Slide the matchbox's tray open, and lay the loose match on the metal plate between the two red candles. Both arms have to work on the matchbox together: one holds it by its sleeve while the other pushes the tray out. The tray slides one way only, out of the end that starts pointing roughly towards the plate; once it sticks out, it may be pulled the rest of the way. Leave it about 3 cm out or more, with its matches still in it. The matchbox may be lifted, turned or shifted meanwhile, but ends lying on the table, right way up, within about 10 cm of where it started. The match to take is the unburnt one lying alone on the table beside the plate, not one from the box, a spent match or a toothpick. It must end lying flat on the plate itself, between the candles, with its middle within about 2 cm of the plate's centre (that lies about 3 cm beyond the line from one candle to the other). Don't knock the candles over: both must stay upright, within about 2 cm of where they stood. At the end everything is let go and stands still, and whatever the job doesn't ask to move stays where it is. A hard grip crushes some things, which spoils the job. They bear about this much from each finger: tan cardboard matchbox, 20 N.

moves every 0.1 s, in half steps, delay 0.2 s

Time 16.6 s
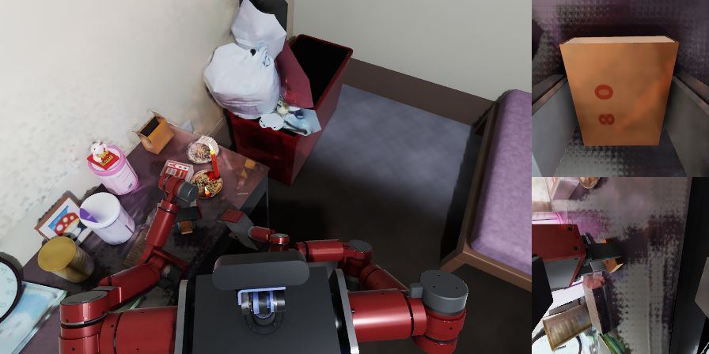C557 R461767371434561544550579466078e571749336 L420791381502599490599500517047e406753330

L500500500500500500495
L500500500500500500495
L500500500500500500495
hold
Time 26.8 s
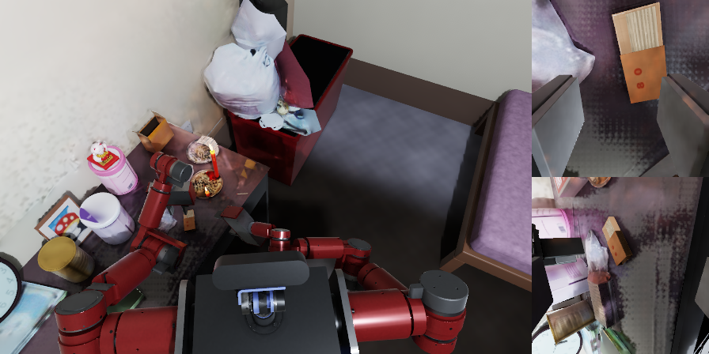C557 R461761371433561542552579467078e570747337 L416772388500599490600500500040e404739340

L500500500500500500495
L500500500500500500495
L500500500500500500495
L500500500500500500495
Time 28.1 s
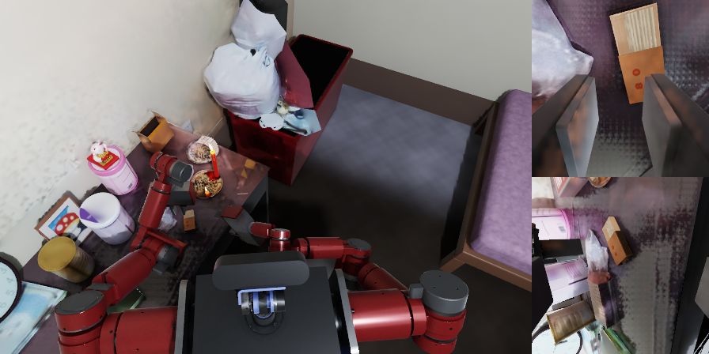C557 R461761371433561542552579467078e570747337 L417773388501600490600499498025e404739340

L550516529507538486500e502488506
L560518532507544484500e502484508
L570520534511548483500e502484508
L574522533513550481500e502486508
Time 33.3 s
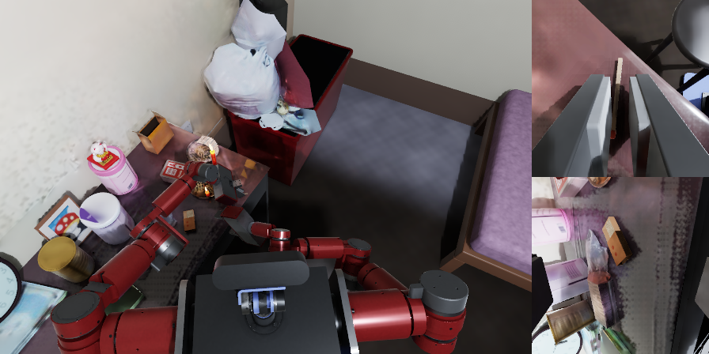C557 R461761371433561542552579467078e570747337 L472791417554583513522501402006e409723347

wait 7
L500502500
hold
hold
hold
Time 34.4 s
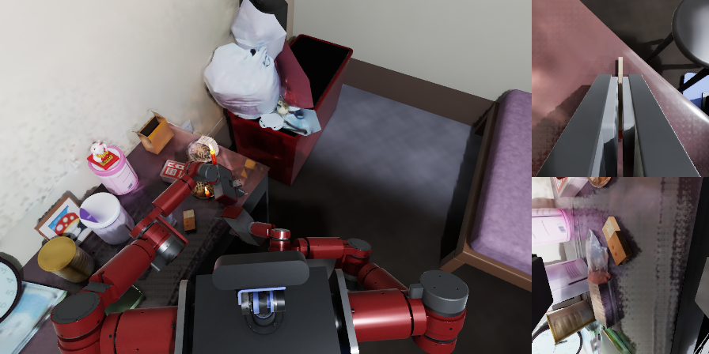C557 R461761371433561542552579467078e570747337 L472791417554583513522501402002e409723347

hold
L500500500500500500496
hold
hold
hold
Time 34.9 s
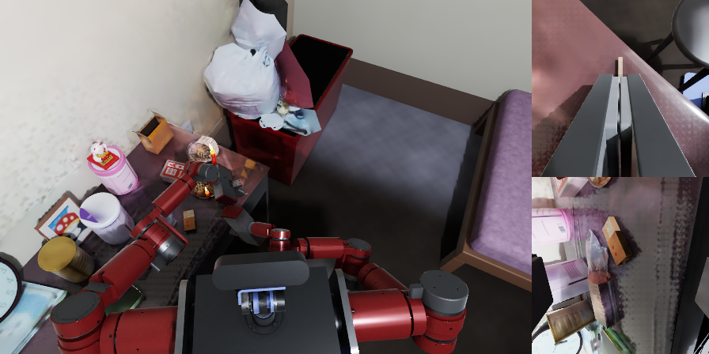C557 R461761371433561542552579467078e570747337 L472791417554583513522501402001e409723347

hold
L500500500500500500508
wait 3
L500498500500500500490
L500494500
L478468497
L454442493
L436442494
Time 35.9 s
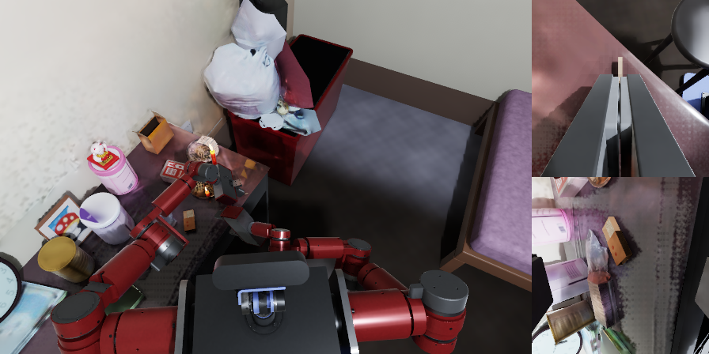C557 R461761371433561542552579467078e570747337 L472789417554583512522500402001e407724347

L432446492
L430444492
L430444492
L458468497
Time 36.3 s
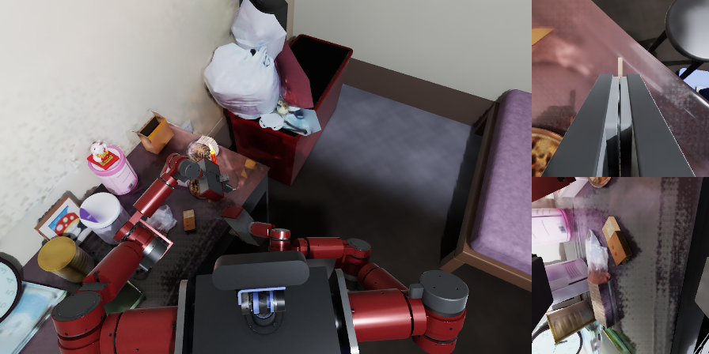C557 R461761371433561542552579467078e570747337 L459776414554583512521500402001e394728346

L488492503
hold
hold
hold
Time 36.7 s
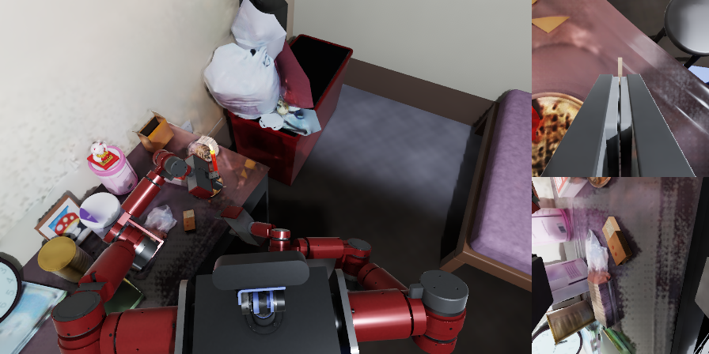C557 R461761371433561542552579467078e570747337 L452771414554583513522501402001e387728346

L489504517500494498500e502502500
L463516554502482498500e512502499
L437536578504472498500e524504497
L430558568500470498500e528508498
L439570540494476500500e528506498
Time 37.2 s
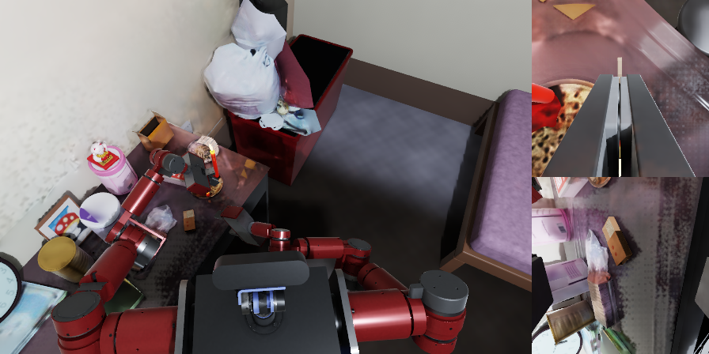C557 R461761371433561542552579467078e570747337 L446773422553583519531502405001e389728346

L467552514494486500500e520502497
L492520502e508504498
L500504498
hold
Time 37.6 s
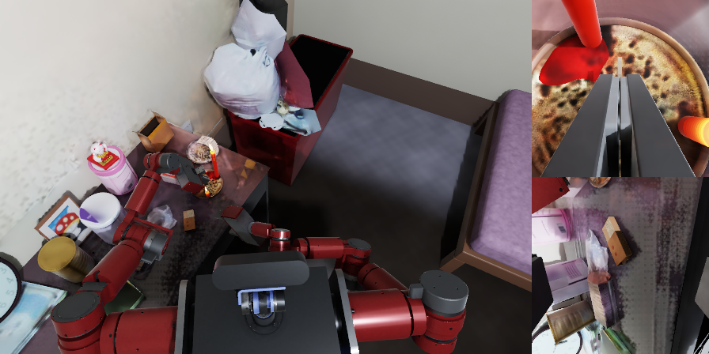C557 R461761371433561542552579467078e570747337 L436785430550583525545500411001e394728345

hold
hold
L494510502
L488520503
L484524501
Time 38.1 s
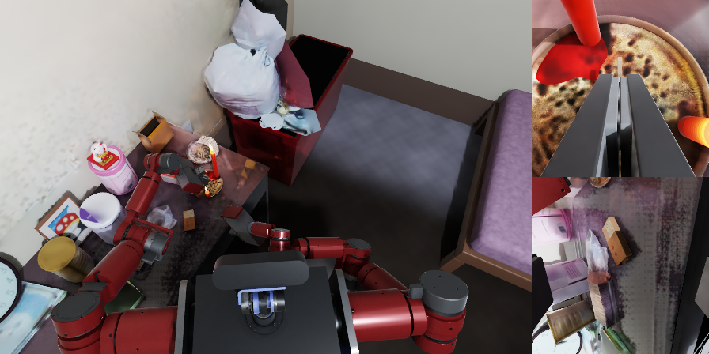C557 R461761371433561542552579467078e570747337 L435786430550583525545500411001e394729345

L490514499
L496508500
L500506500
L500502500500502500514
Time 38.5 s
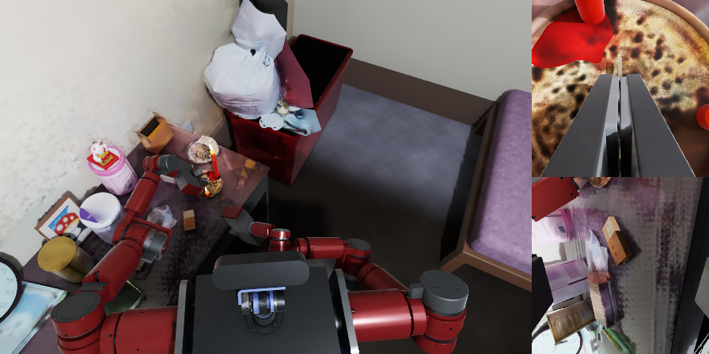C557 R461761371433561542552579467078e570747337 L433789430550583525545500411001e393728345

L500500500500502500511
hold
hold
hold
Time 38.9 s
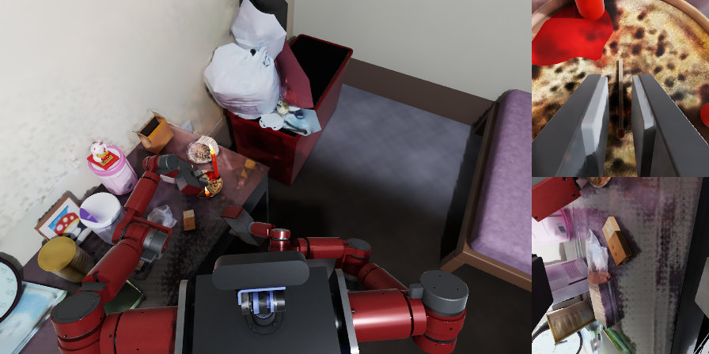C557 R461761371433561542552579467078e570747337 L433790430550583525545500410012e393728346

hold
L488472493
L475444488
L465440488
L461440484
L459442483
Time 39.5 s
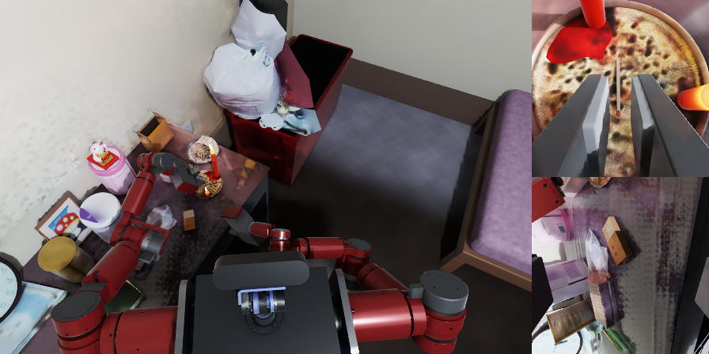C557 R461761371433561542552579467078e570747337 L430782428550583524544499410011e390730344

L459440483
L476466493
L492490500
hold
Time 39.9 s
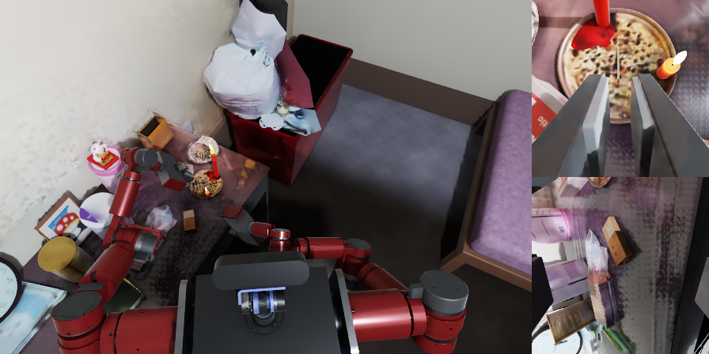C557 R461761371433561542552579467078e570747337 L422770424550583524544500410011e385731343

hold
hold
hold
hold
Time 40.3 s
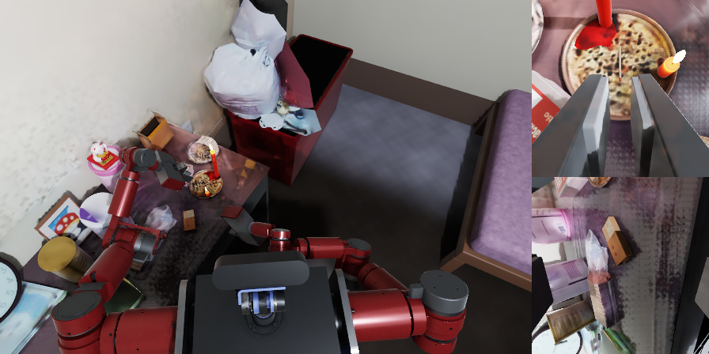C557 R461761371433561542552579467078e570747337 L422769424550583525544500410011e384731343

hold
hold
hold
hold
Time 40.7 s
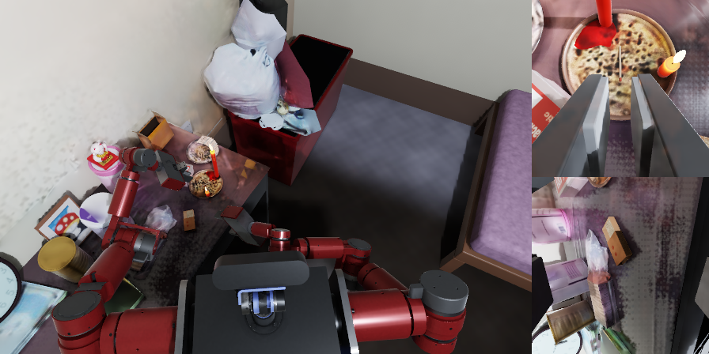C557 R461761371433561542552579467078e570747337 L422769424550583525544500410011e384731343

hold
hold
hold
hold
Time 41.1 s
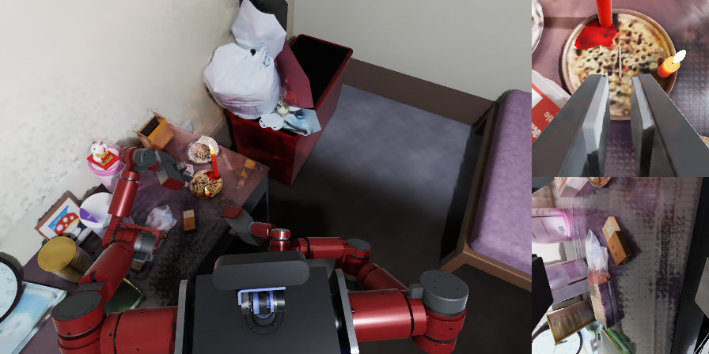C557 R461761371433561542552579467078e570747337 L422769424550583525545500410011e384731343

done
